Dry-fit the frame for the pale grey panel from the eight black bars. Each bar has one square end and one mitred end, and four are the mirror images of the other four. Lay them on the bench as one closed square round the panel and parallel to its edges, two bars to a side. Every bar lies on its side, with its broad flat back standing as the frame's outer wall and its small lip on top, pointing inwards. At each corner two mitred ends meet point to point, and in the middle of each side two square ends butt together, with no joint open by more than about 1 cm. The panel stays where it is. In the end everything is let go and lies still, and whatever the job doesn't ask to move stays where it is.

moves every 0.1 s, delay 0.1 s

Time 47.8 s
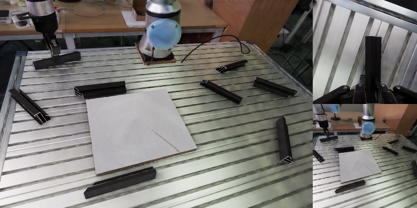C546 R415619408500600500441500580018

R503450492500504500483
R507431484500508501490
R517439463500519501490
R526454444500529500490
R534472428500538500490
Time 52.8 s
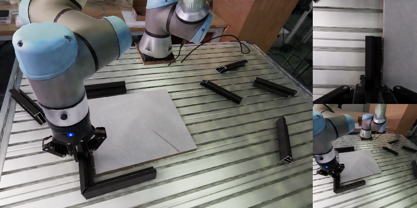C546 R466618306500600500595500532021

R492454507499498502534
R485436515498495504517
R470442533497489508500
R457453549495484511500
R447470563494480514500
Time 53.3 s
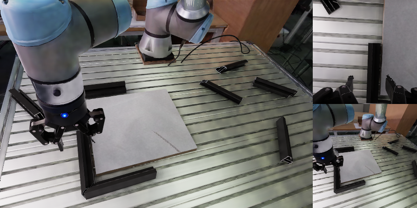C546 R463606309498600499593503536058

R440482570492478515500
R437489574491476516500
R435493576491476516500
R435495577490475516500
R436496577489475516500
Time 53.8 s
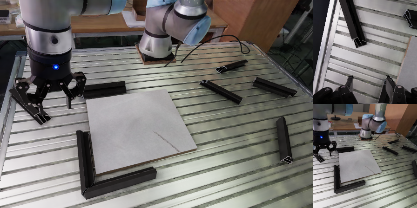C546 R445600329485598488581519555058

R440496572489477514500
R445496566489479513500
R456496553491483510500
R465497542493486508500
R477497528495491506500
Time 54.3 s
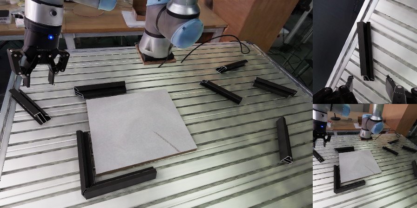C546 R428600350477593473563536569058

R486498517497495504500
R492498509498497502500
R496498504
R498499502
R499499501
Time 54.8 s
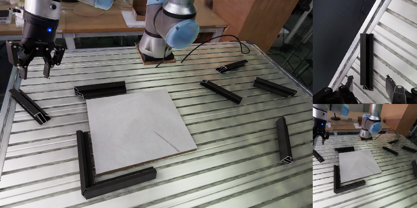C546 R423599355475592468557540571058

hold
hold
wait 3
R500510494
R500520488
R500539477
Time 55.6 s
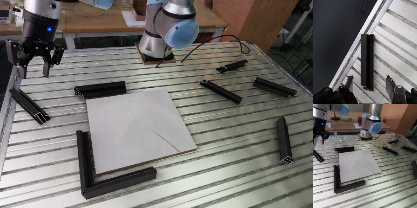C546 R423599355475591468557541571058

R500555469
R497558469
R495556472
R494546479
R494536485
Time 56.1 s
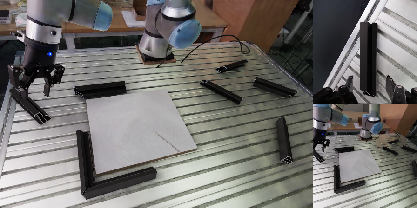C546 R422614347475591468557541571058

R496524491
R498514494
R499508497
R499504498
R500502499
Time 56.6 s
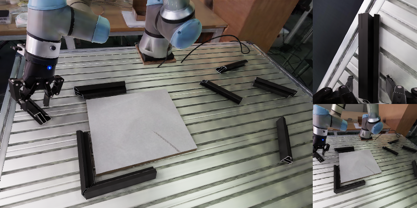C546 R421620344475591468557541571058

hold
hold
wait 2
R500500500500500500460
R500500500500499500460
R500500500500499500460
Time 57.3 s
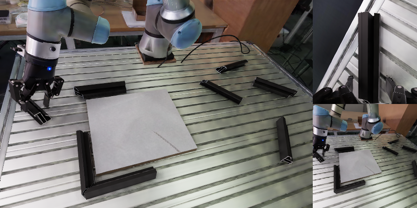C546 R421621344475591468557541571058

hold
R500500500500500500460
R500500500500501500462
R499488500500501500462
R499476500500501500462
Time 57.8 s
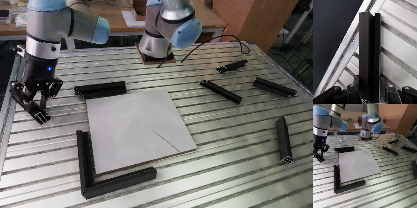C546 R421621344475591468556541572039

R504451502501499499490
R510430503502498499490
R532435509507492495490
R553445515512486492490
R572464520517482490490
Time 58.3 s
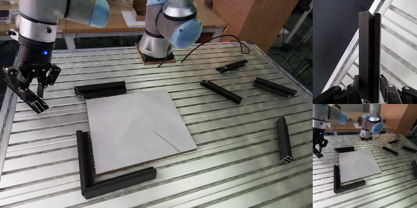C546 R424607345478593469556538574039

R584479524520478488490
R590488527522477488490
R593494528524476488490
R594496529525475490490
R594498529525475491490
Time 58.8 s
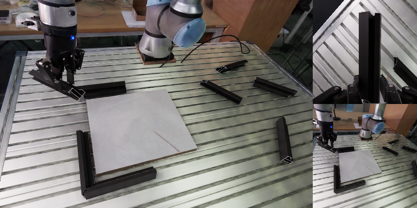C546 R448601352494599486541515590039

R594498530525475492490
R593498530526475493490
R593498530526475495490
R592498530527475496490
R592498530527475498490
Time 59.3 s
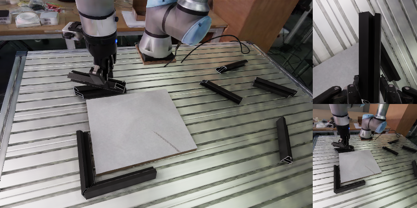C546 R477601361503599513516487598039

R592498530527475499490
R591498529527475501490
R591498529527475502490
R590498529527476504490
R589499529527476505490
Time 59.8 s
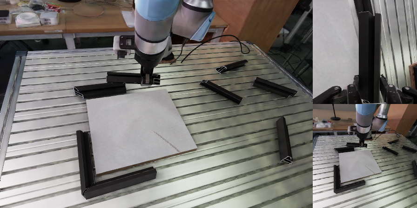C546 R505600369497591540491459591039

R577507526532479507490
R565515523537482510490
R544524517539487511490
R527529511539492512490
R514533506531495510490
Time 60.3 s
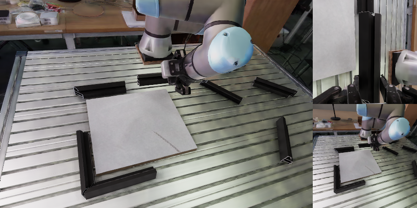C546 R526603377480572567479430568039

R507534503523497508490
R503531502514498505490
R501528501508499503490
R500520501504500502490
R500513500
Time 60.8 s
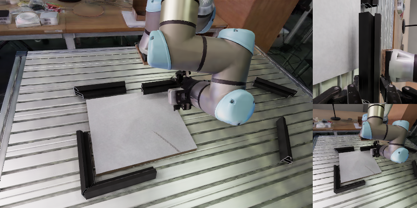C546 R529612378473553581483415550039

R500507500
R500504500
hold
hold
hold
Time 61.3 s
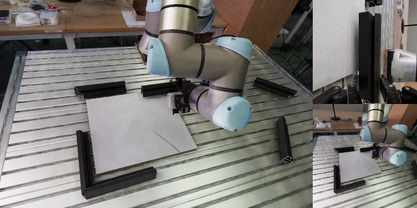C546 R529615378473552581483414549039

hold
hold
R500499499500499500514
R501498498500499500510
R502496494500500500510
R503494491500500500510
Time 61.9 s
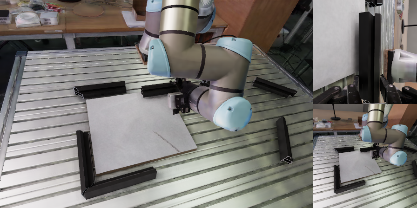C546 R529615378472552581484414549039

R504488486497500499509
R506482482494500498500
R505473484482500494500
R504465487470500490500
R500462493460500486500
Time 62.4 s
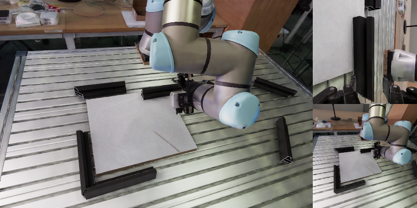C546 R530611374473557578482418554048

R496460498453500484500
R491464502449500483500
R487467505446500483500
R484472507449501484500
R483475508451501485500
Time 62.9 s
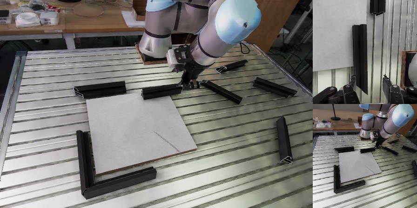C546 R529600374486590542471456585048

R486481507460500488500
R488485506468500490500
R492491503479500494500
R495495502487500496500
R498498501493500498500
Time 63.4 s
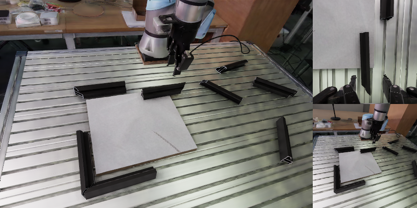C546 R525594376499600505469495595048

R499499500497500499500
hold
hold
hold
hold
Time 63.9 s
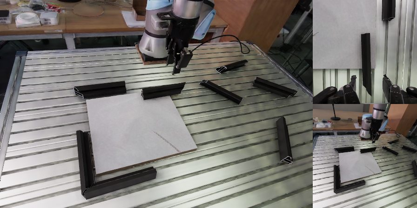C546 R524594376500600500469500595048

R497509500500499500500
R494518499
R489535498500497500500
R485549498500497500500
R488553498500497500500
R491552499
R495543500
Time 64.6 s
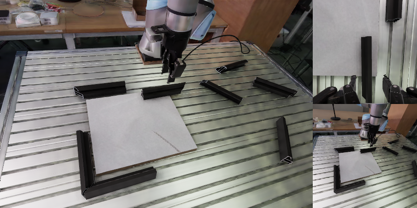C546 R521604375500600500466500594048

R498535501
R499524501
R500515501
R500508501
R500504500
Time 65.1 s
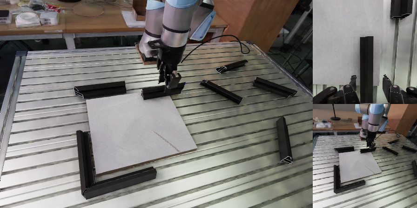C546 R520614375500600500465500594048

hold
hold
hold
hold
hold
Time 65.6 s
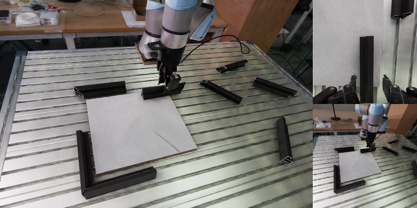C546 R520615375500600500465500594048

hold
R500499500500500500460
R500499500500499500460
R500499500500499500460
hold
R500500500500500500464
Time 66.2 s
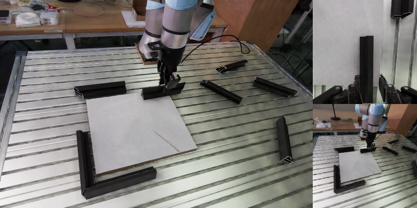C546 R520615375500600500465500594028

R500500500500500500480
R500489500500501500485
R500478500500501500485
R487467512500501500485
R475460525500502500490
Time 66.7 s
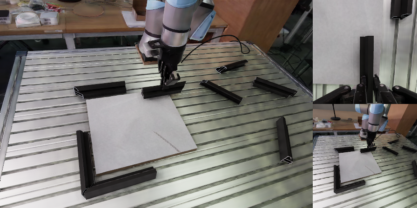C546 R520612375500600500465500594015

R464470536
R457482544500503500490
R463498538
R472510530
R483512519
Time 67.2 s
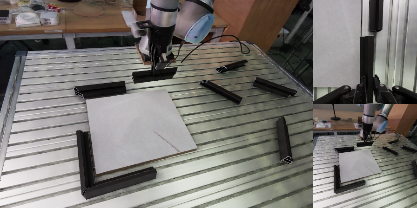C546 R510605384500600500467500594015

R491510511
R496507506
R498504503
R499502502
hold
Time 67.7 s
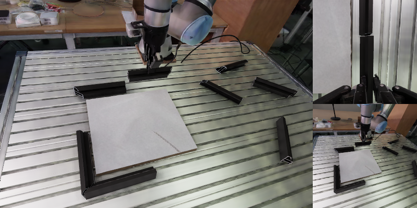C546 R507607388500600500468500595015

hold
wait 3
R500510500
R500520500
R500526500
R500530500
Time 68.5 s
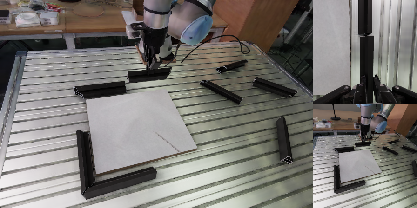C546 R507609388500600500468500595015

R499527498
R498523497
R497517495
R496512494
R497507495
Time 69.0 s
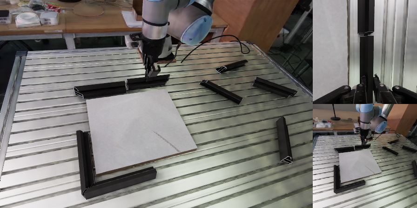C546 R506617388500600500468500595015

R498504496
R499502497
hold
hold
hold
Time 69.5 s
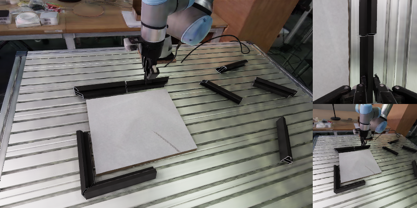C546 R505618387500600500468500595015

hold
hold
hold
hold
R500499500500500500540
R500499501500500500540
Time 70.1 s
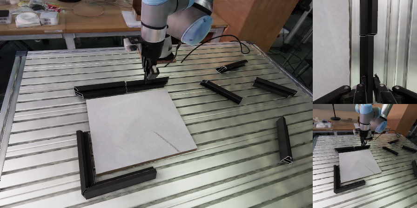C546 R505618386500600500468500595015

R500486501500500500540
R501474501500500500540
R514454501499499500535
R528438501498499499519
R555445502495498499500
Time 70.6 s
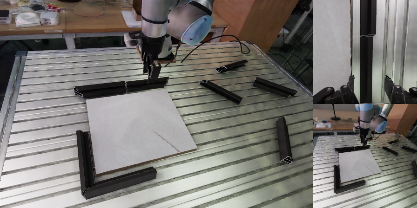C546 R506612386500600500468500595055

R579457503493497498500
R596473508492496497500
R607485512491495496500
R609492524491494496500
R609496534490494496500
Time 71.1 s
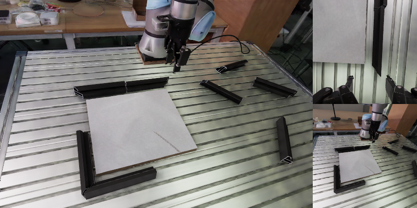C546 R529600387502600493465507593058

R604498548490494495500
R600499558490494495500
R594499569490494495500
R589499575490494495500
R585500580491494495500
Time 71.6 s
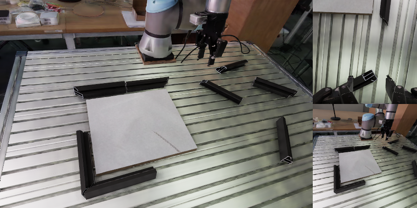C546 R560599401507598483459519589058

R582500583491494495500
R581500585491494495500
R581499585490494494500
R576499580491494494500
R571499575491495494500
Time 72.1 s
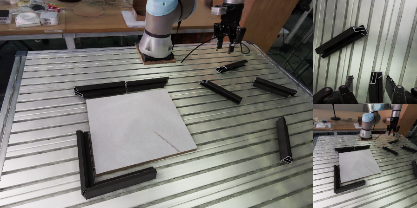C546 R585599425513596474455529584058

R557500562493496495500
R546500549495497496500
R530501533497498498500
R518501520
R510501511
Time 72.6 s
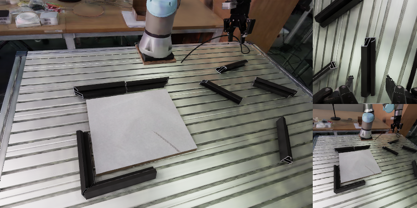C546 R601599443519593469453536580058

R505501505
R502500502
hold
hold
hold
